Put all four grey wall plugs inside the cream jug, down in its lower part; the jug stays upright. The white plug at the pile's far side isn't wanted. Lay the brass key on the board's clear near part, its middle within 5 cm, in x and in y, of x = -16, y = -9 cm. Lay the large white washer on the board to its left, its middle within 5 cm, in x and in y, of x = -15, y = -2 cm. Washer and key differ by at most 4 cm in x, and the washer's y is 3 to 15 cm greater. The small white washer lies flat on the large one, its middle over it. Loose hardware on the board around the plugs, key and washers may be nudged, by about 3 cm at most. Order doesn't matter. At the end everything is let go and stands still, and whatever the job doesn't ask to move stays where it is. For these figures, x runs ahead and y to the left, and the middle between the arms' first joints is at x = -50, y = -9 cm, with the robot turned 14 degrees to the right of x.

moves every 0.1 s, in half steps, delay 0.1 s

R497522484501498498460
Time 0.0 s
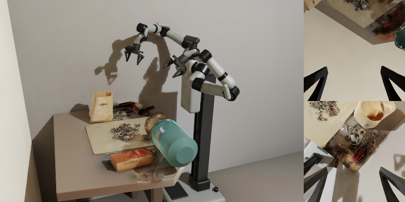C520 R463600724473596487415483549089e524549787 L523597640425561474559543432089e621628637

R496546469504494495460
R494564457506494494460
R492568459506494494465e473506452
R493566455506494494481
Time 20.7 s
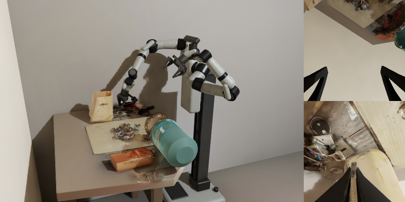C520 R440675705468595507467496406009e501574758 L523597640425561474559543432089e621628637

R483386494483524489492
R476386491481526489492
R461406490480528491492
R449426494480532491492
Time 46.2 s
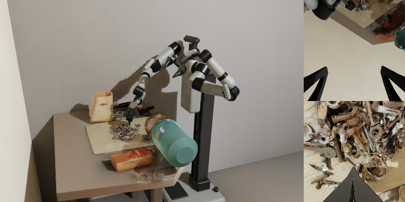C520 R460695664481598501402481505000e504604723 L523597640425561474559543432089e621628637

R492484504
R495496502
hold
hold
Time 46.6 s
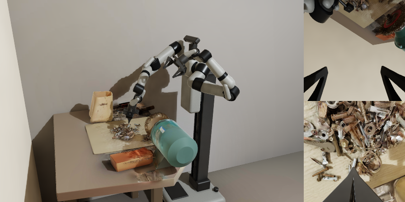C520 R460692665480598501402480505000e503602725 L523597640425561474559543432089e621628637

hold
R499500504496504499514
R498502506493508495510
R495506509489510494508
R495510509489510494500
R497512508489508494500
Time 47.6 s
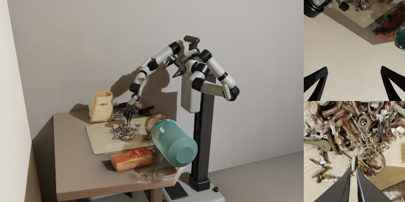C520 R459694668486599491402487518010e498605732 L523597640425561474559543432089e621628637

R497514503491506497500
R500512500494504498500
R501512496
R502512494
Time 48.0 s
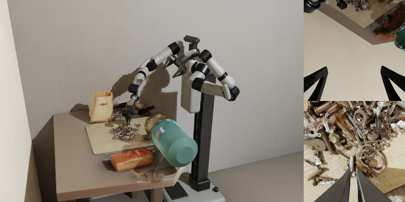C520 R458696669487598488403490522010e497606736 L523597640425561474559543432089e621628637

R501512496
R499506497
R497502497
R498502495
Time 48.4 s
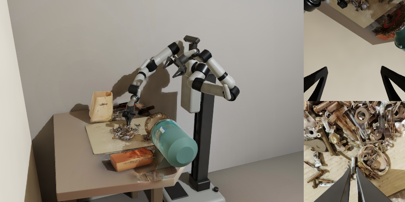C520 R458698669488598487403491523010e497607736 L523597640425561474559543432089e621628637

R497502497
R499502496
hold
hold
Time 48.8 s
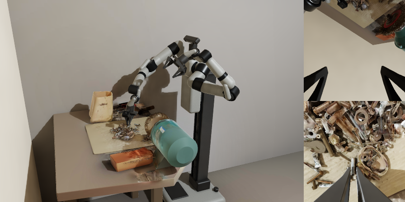C520 R458698669487598487403491523010e497607736 L523597640425561474559543432089e621628637

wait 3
R502502501
R501506503
R501508503
R501508503
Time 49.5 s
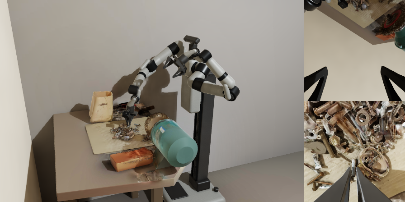C520 R458699668488598486403491523010e497608735 L523597640425561474559543432089e621628637

R499508502
R497510501
R499508502
R501508504
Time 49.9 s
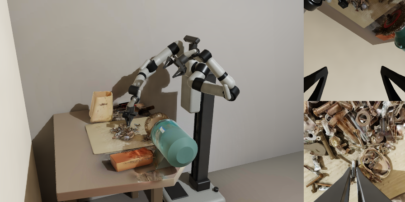C520 R458699668487598486403490523010e498608735 L523597640425561474559543432089e621628637

R503508503498500499490
R504508501498500499490
R502508505
R502508505
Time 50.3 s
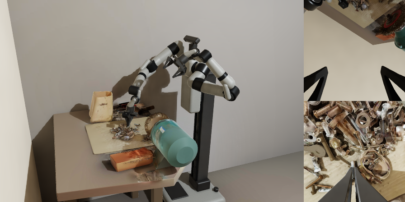C520 R458699668486598486403490523004e498608735 L523597640425561474559543432089e621628637

R502506505
R506492506
R507476509
R505458510
R503446510
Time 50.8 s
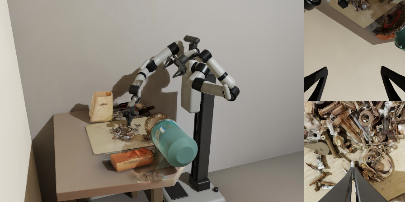C520 R460697668488598485403491523004e497608737 L523597640425561474559543432089e621628637

R499464508
R496482505
R497492503
R499492502
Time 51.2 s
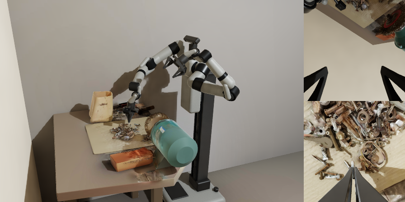C520 R460693669487598485403490522004e496605739 L523597640425561474559543432089e621628637

R499492502
R499492502
R500494500
hold
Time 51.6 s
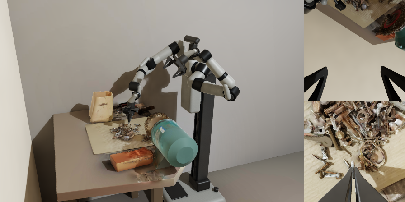C520 R460692669487598485403490523004e496605740 L523597640425561474559543432089e621628637

hold
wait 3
R487478508502494501496
R475456516502490501496
R456428529503482503496
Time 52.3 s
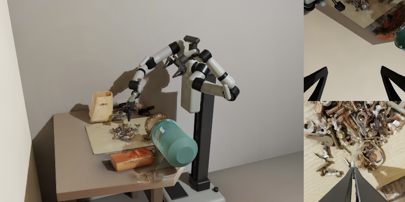C520 R459689669488598485403491521004e495602741 L523597640425561474559543432089e621628637

R450420539507478505496
R443410541506476506496
R443406533504476508496
R447410534504476506496
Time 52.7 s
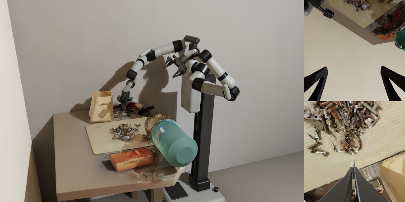C520 R449672676487598486401488506004e496588745 L523597640425561474559543432089e621628637

R447410536504476506496
R443414541504474506496
R439418546504470506496
R434434553506468506496
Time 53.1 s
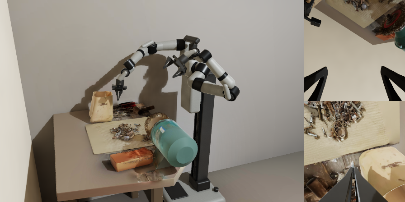C520 R439654682486598485402484487004e499575750 L523597640425561474559543432089e621628637

R429446560507468509496
R436470560507466509496
R441484557506466506496
R464500540506482502496
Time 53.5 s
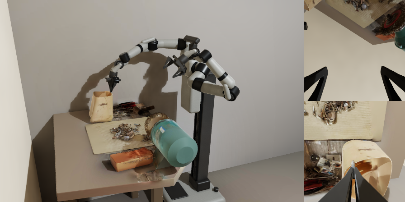C520 R426643690483597484410478462004e500571755 L523597640425561474559543432089e621628637

R464510540503482503496
R456516539505470504496
R458542534504476501496
R464566523504492501496
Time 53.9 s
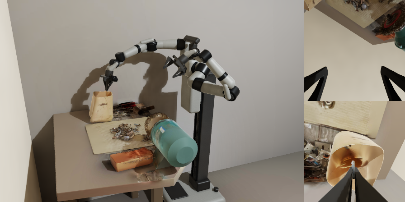C520 R417644698482597483419475448004e499574757 L523597640425561474559543432089e621628637

R487572500503492499496
R497572480501494498496
R492572482
R493564489
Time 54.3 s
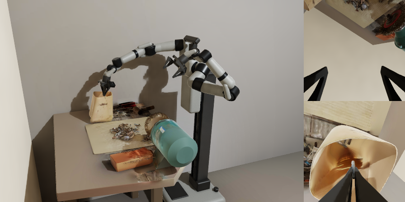C520 R413655699482597483420475445004e496581754 L523597640425561474559543432089e621628637

R499562491
R495552490
R498534493
R506522496
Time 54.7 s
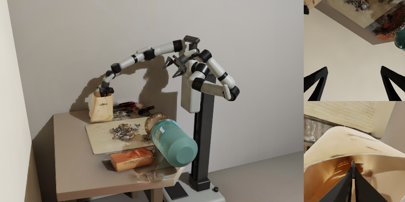C520 R411665697482597483420475446004e495587749 L523597640425561474559543432089e621628637

R503508499501498498518
R500504500502498501518
R502504501502498501515
R504506501
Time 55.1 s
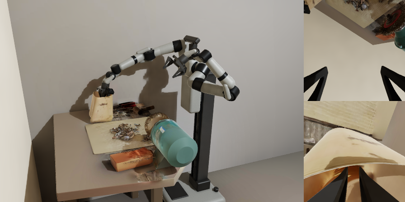C520 R411666697482597483420475446020e495589748 L523597640425561474559543432089e621628637

R502504501
R502504501
hold
R504474506
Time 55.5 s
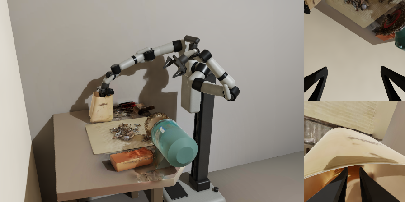C520 R411666697482597483420476445020e495588749 L523597640425561474559543432089e621628637

R509442510
R514402516
R510380531
R508400531
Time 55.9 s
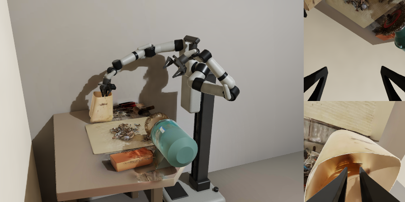C520 R415655697483597482422475443020e496581753 L523597640425561474559543432089e621628637

R507424522
R508468513
R505492508
R502502505
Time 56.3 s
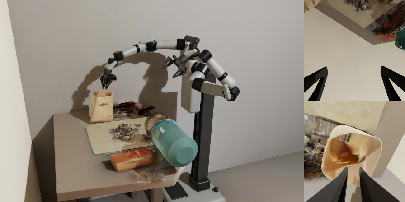C520 R416642699481597482422474444020e499573758 L523597640425561474559543432089e621628637

R502502505
R502502505
hold
hold
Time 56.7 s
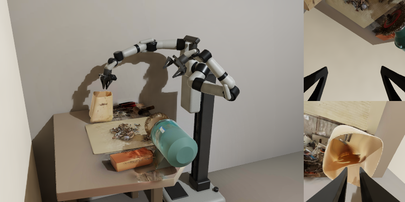C520 R416642700482597482421475444020e499573758 L523597640425561474559543432089e621628637

hold
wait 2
R524504481497496497500
R546506461495492496500
R556506450493490495500
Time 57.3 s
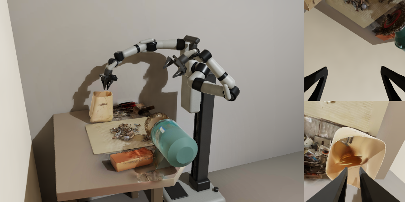C520 R419643698485597482421477443020e499573758 L523597640425561474559543432089e621628637

R553496449492490497500
R551498453492492497500
R530498470494496500500
R533502467494494500500
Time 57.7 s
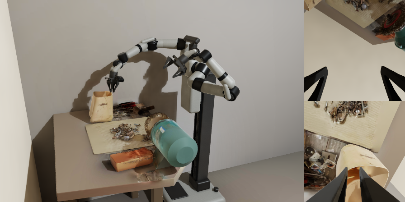C520 R431645689490597477424478439020e500571759 L523597640425561474559543432089e621628637

R541506462494492500500
R556510450492490497500
R534504465494494498500
R531512467496494499500
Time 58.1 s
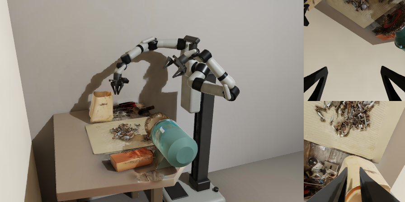C520 R439647682494596473426477437020e500571760 L523597640425561474559543432089e621628637

R540524461494492498500
R556536450493490495500
R541528464495492496500
R534534472495494496500
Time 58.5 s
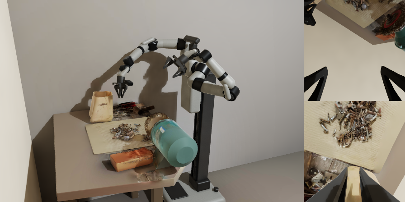C520 R447651676498595470428477434020e500572758 L523597640425561474559543432089e621628637

R535544468494494498500
R545558465495492496500
R536542471495492496500
R532538471494492498500
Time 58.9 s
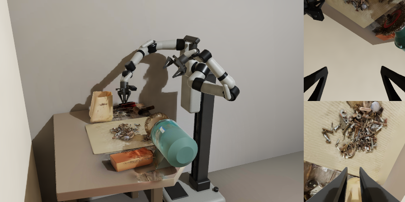C520 R454659671502594467430478432020e498576757 L523597640425561474559543432089e621628637

R532548471494494498500
R539562469495492496500
R533546474497492497500
R527540473496492499500
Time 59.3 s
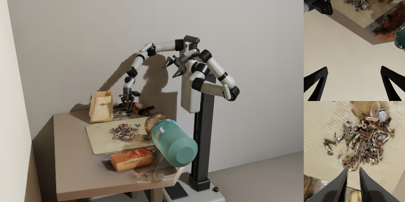C520 R461669667506594465431479430020e497582754 L523597640425561474559543432089e621628637

R525546471494494500500
R535560468493492495500
R530544475495492496500
R519538477496496501500
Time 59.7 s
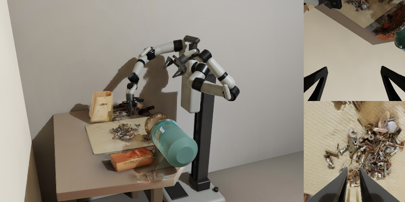C520 R467678662510593464434479428020e495588751 L523597640425561474559543432089e621628637

R513538475496496501500
R518542475
R518536479
R511524483496496501500
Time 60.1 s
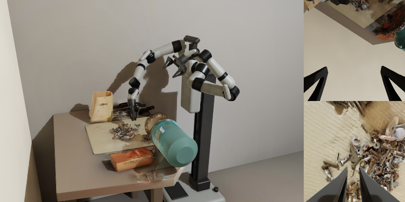C520 R470686659512592463434479427020e495594748 L523597640425561474559543432089e621628637

R503520486
R500518487
R501514485
R504512484
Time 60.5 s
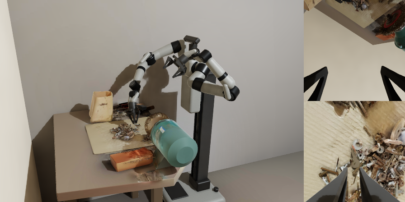C520 R471690658513592463435479427020e495597746 L523597640425561474559543432089e621628637

R501512485
R500510487
R500510487
R498504489
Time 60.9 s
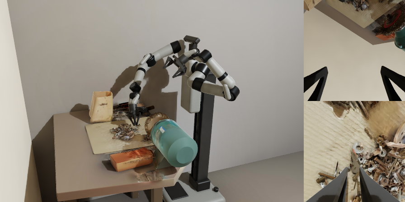C520 R472693656513592463435480427020e495599744 L523597640425561474559543432089e621628637

R499500491
R496496492
R496496492
R497496490
R496496492
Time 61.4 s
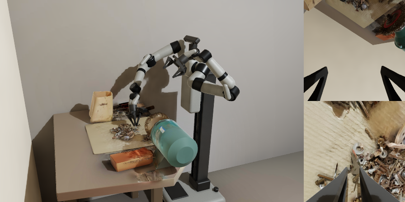C520 R472694656513592463435480427020e495600744 L523597640425561474559543432089e621628637

R498498493
hold
hold
hold
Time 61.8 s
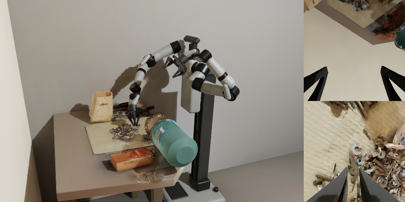C520 R472693655513592462436478427020e496600743 L523597640425561474559543432089e621628637

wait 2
R502508494500500500506
R503514491500500500506
R507516488
R506514489
R503512491
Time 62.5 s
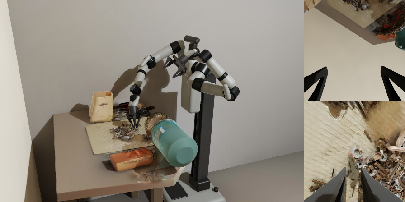C520 R472696654512592462436478426025e496602742 L523597640425561474559543432089e621628637

R502508494
R503506492
R501508492
R501506492
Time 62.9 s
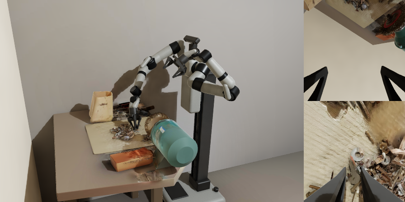C520 R472698653512592462436478426025e496603741 L523597640425561474559543432089e621628637

R501500496
hold
R503500497500500500474
R503500499500500500474
